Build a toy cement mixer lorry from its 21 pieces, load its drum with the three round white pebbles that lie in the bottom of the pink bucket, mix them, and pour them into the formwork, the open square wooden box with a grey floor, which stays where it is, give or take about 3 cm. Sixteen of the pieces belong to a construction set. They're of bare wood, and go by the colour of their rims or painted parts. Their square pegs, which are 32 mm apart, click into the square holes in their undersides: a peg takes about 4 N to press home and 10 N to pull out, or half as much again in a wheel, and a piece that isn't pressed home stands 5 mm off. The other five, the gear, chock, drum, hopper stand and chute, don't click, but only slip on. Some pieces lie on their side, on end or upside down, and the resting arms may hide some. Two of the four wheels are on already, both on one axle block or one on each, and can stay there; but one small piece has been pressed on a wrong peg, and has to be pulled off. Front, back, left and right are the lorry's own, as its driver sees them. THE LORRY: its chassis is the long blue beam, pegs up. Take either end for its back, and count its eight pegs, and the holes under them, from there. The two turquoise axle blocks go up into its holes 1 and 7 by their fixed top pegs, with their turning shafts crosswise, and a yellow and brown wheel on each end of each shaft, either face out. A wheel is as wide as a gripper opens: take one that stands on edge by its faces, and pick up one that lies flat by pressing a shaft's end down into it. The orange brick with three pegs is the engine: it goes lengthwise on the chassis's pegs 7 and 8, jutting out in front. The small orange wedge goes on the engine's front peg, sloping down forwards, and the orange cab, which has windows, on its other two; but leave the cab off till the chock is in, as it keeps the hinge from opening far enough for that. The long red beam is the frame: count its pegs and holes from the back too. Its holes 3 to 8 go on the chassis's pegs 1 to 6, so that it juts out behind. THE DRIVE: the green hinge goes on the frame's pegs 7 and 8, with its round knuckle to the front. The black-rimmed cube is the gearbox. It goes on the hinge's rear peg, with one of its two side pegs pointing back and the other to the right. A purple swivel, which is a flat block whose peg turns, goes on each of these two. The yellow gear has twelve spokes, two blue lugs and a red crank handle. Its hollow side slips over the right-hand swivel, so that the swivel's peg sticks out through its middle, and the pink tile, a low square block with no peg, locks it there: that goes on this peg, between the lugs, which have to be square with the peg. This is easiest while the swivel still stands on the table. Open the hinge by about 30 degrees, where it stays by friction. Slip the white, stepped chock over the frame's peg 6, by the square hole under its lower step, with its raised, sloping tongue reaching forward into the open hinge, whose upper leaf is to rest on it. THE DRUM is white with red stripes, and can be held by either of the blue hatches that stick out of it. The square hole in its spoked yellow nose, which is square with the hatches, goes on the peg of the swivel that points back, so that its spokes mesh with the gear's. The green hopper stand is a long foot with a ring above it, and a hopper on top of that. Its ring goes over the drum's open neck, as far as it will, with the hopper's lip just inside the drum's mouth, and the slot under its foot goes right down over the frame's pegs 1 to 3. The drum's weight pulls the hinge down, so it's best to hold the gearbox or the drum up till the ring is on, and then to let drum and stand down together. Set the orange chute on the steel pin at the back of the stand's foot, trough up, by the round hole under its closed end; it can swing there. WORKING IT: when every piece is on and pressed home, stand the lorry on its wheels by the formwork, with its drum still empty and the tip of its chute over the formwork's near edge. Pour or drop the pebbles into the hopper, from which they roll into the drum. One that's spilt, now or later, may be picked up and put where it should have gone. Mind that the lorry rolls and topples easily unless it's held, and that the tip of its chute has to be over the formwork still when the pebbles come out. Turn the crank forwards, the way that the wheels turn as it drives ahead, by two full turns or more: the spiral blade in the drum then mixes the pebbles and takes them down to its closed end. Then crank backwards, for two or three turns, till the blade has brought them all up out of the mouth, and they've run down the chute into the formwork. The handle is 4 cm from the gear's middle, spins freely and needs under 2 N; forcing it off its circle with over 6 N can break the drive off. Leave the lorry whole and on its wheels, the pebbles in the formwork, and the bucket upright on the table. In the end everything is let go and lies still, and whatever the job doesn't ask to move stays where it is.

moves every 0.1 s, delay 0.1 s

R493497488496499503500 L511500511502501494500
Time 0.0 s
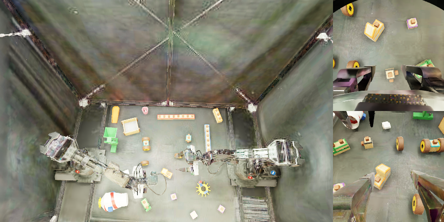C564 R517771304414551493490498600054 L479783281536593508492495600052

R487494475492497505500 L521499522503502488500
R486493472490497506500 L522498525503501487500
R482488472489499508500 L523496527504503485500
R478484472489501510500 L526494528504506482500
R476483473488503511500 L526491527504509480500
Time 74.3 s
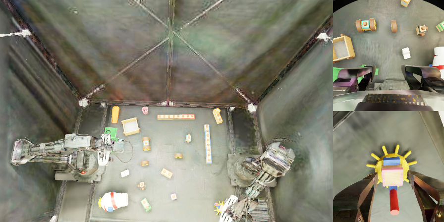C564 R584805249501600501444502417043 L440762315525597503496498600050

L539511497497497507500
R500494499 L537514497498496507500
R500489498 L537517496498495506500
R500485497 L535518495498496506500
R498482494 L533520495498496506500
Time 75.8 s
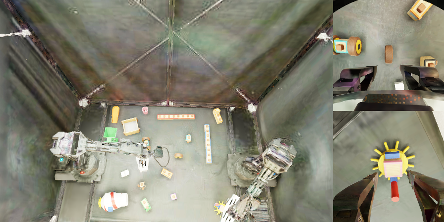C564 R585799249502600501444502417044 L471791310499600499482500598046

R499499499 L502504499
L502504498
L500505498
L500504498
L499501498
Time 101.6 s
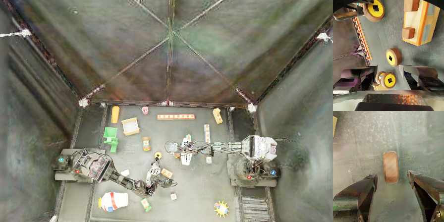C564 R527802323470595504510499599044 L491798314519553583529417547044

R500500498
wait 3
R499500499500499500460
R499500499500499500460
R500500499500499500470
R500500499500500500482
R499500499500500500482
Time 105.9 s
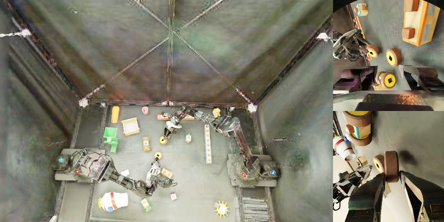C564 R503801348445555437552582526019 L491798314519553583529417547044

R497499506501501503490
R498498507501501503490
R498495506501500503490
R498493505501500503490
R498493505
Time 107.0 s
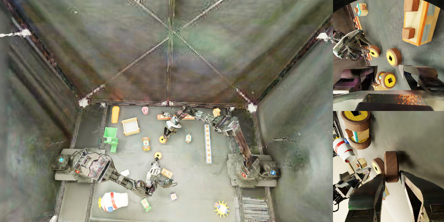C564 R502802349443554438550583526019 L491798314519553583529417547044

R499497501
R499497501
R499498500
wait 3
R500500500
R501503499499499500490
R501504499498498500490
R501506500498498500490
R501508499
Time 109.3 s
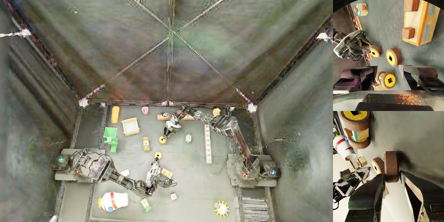C564 R502803349444552435549584526023 L491798314519553583529417547044

R499498500500500500522
R499498500500500500506
R503494505
R508490511
R511488515
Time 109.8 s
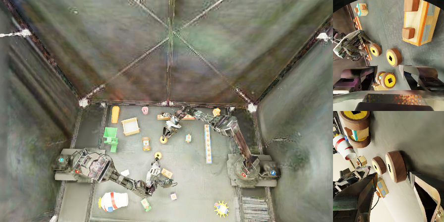C564 R503803349445552435549584526044 L491798314519553583529417547044

R512485516
R511482515
R510479514
R506481511
R501484506
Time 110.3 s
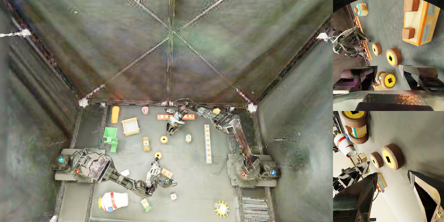C564 R509800356445552434549583524044 L491798314519553583529417547044

R499487503
R498488501
R497488501
R498488501
R499491501
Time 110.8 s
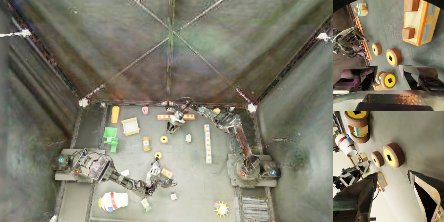C564 R509798356445552435549583525044 L491798314519553583529417547044

R499494500
R499497499
hold
hold
hold
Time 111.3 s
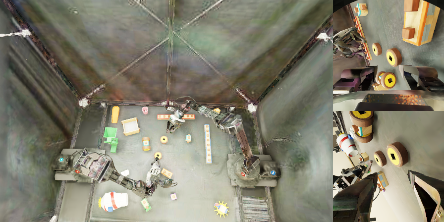C564 R509797357444552435549583526044 L491798314519553583529417547044

hold
R505498494501501492500
R510495489501501485500
R515495485502501480500
R518497483502502479500
R519498486503503479506
R521498489504504479506
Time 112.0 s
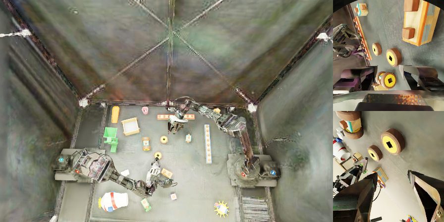C564 R514793353458568440571566525046 L491798314519553583529417547044

R521498491505506479500
R521497492506506480500
R522498493507507481500
R522498494508508481500
R522501496509509482500
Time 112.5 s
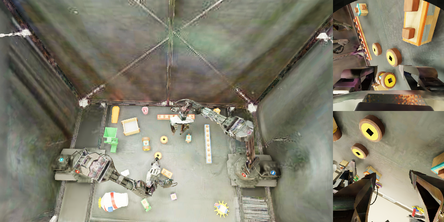C564 R521789351473582450588542522049 L491798314519553583529417547044

R522505497510510482500
R522509496510510483500
R522511496511511484500
R523511497512511486500
R523511498513511487500
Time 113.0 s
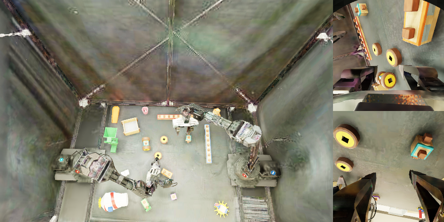C564 R530788350487594468598517510049 L491798314519553583529417547044

R523509500514511488500
R523509501515511489500
R521510502514511491500
R519511502513510492500
R514511502509506494500
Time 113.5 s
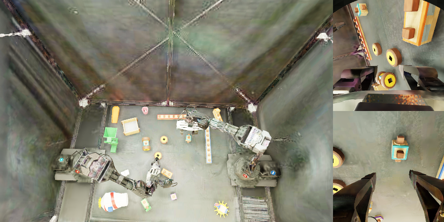C564 R538788351497600493600502491049 L491798314519553583529417547044

R510515500505502495500
R507518499502500496500
R507519499501500497500
R506519499501501497500
R506519498501501496500
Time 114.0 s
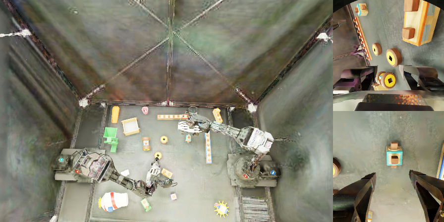C564 R540791352498600498599502489049 L491798314519553583529417547044

R506520499501501496500
R506519498500500496500
R506517498499500496500
R506516497499500496500
R507516497499500496500
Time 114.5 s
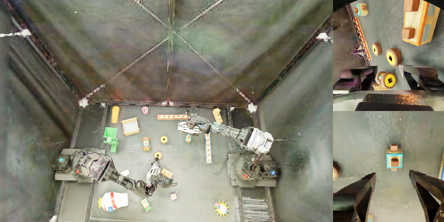C564 R540792352498600500599502488049 L491798314519553583529417547044

R506516497499499496500
R506514498499499496500
R505513498499500496500
R503509499
R502505499
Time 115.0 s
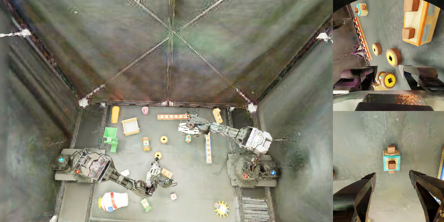C564 R541795352501600500599499488049 L491798314519553583529417547044

R501503499
hold
hold
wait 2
R500503502
R501507504499501500500
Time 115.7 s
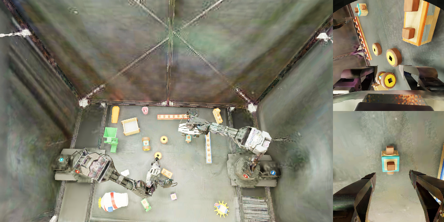C564 R541796352502600500599498488049 L491798314519553583529417547044

R501511504
R501513503
R501514503
R502515503
R502510502
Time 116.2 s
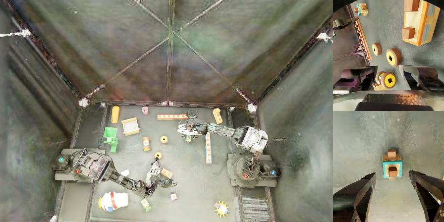C564 R541802352502600499599498488049 L491798314519553583529417547044

R501509502
R501509502
R501510502
R501506501
R501506501
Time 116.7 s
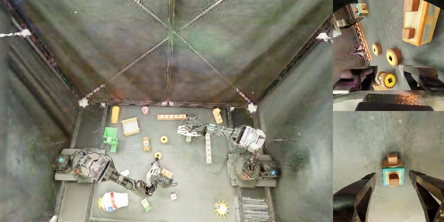C564 R541805352502600499599498488049 L491798314519553583529417547044

R501506501
R501508501
R501507501
R501505501
hold
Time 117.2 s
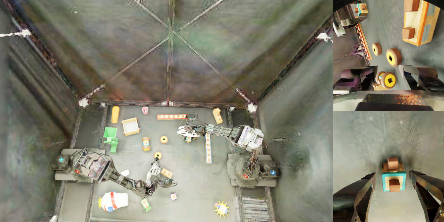C564 R541808352502600499599498488049 L491798314519553583529417547044

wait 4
R501499502
R501500502
hold
hold
hold
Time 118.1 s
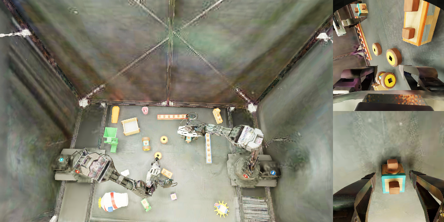C564 R541808352502600499599498487049 L491798314519553583529417547044

hold
R501500499500500500460
R500500500500500500460
R500500500500499500464
R499499500500500501470
R500499500500500501470
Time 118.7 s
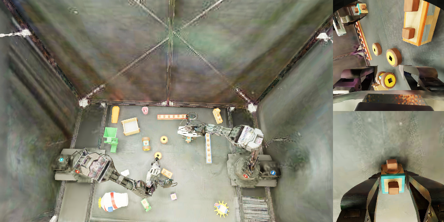C564 R541808352502600499599498487031 L491798314519553583529417547044

R500499500500500500470
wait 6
R499486501501499501490
R497472502502498502490
R490471504505495506490
R482477506507492509490
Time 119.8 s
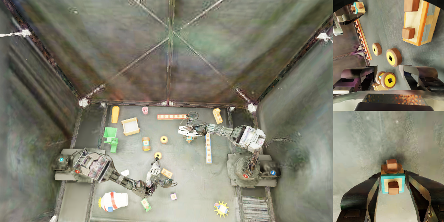C564 R542805352502600499599498488031 L491798314519553583529417547044

R476487507510489513490
R472492506511487515490
R471495504512485515490
R472495503512485515490
R472492502513486515490
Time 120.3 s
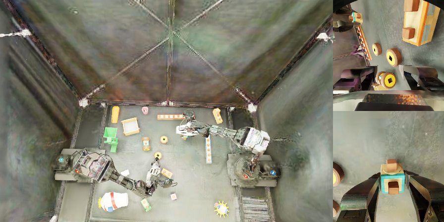C564 R532802355481597513598518509031 L491798314519553583529417547044

R473491500513486514490
R473489498513486514490
R474487498514485514490
R474485498514486515490
R475483496514486515490
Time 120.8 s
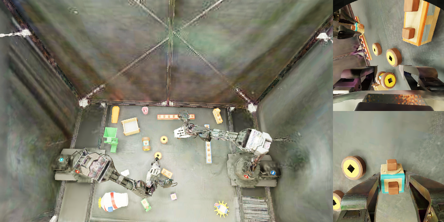C564 R522799356459588524588532534031 L491798314519553583529417547044

R475481495514487514490
R476481494514487514490
R474484493515487514490
R474489493515488515490
R472494493515488514490
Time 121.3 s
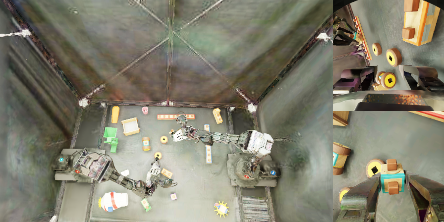C564 R512793355437571531572539557031 L491798314519553583529417547044

R473501493515489513490
R475504493516491512490
R477504493516491512490
R481502494517493512490
R484500495517494512490
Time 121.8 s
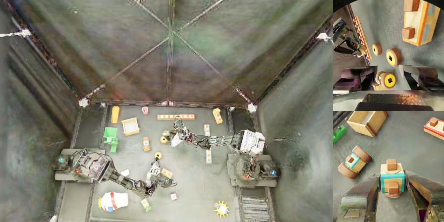C564 R502793354420549536555533577031 L491798314519553583529417547044

R487499494518495512490
R490498494519496511490
R494498493519497511490
R497496493519498511490
R500495494519499510490
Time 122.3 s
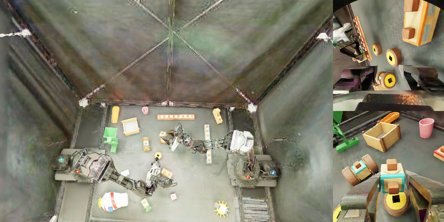C564 R498791353412525540545519587031 L491798314519553583529417547044

R502495493520500509490
R504500493517500508490
R505504493513501507490
R504509496507501504490
R502511496503500502490
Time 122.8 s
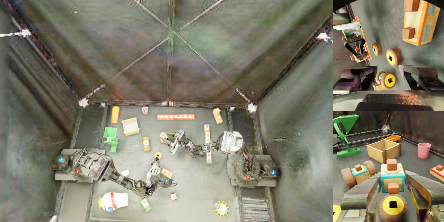C564 R498790351410504544544501590031 L491798314519553583529417547044

R501511497
R500511497
R499510497
R498506498
R497502498
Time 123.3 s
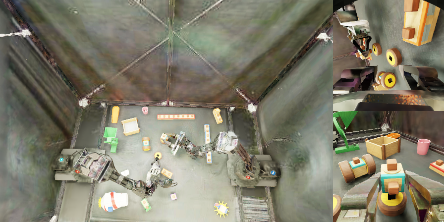C564 R500794351410503544544500590031 L491798314519553583529417547044

R497500498
R497499498
R497499498
R497499498
R498499498
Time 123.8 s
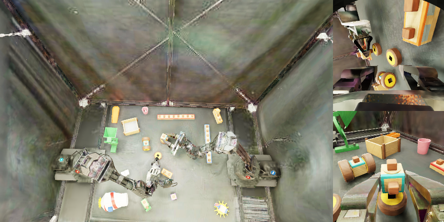C564 R499795351410502544544500590031 L491798314519553583529417547044

hold
hold
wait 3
R501501500501502500490
R502503501501504499490
R503504500501504499490
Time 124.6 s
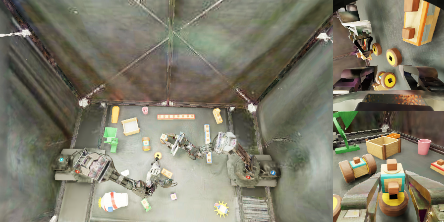C564 R499795350411502546546500589031 L491798314519553583529417547044

R503504500500504499490
R502503501500503499490
R501502501
hold
hold
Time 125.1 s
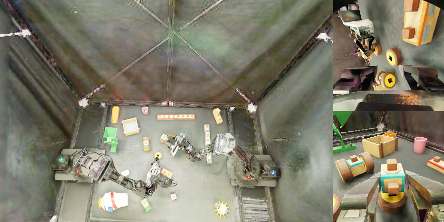C564 R500796351413502549549500587031 L491798314519553583529417547044

hold
hold
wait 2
R500501500
R500502500
R500503499
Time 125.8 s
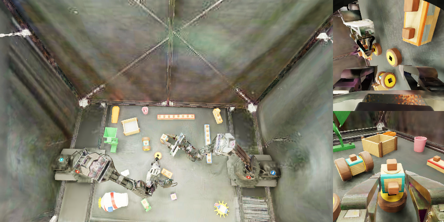C564 R500797351413503549549499587031 L491798314519553583529417547044

R500502499
R500502499
R500503499
R500503498
R500503499
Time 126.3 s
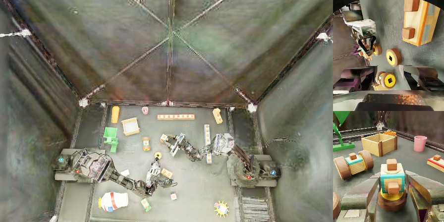C564 R500797351413502549549499587031 L491798314519553583529417547044

R500502499
hold
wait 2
R501505499
R500508500
R501510500499500499490
